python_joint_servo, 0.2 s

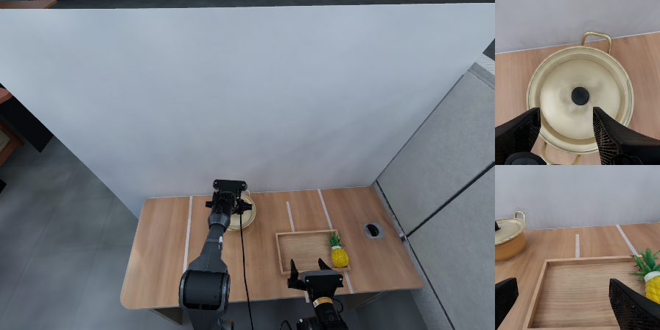R joints -2 7 0 2 21 4, 180 -140 125, 92 7 -38, 4 -100 -9, 92. L joints -9 93 -69 1 45 -1, 392 115 145, 43 -3 -90, -10 -100 -1, 54. Camera -72 59 936, 65 -1 -76, -3 -100 -1
right.servo_j([-0.040, 0.124, 0.007, 0.031, 0.364, 0.067])
right.gripper.move(0.092)
left.servo_j([-0.160, 1.626, -1.200, 0.025, 0.790, -0.025])
left.gripper.move(0.054)

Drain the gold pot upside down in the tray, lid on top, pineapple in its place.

left.servo_j([-0.169, 1.685, -1.257, 0.008, 0.822, -0.017])
left.gripper.move(0.053)
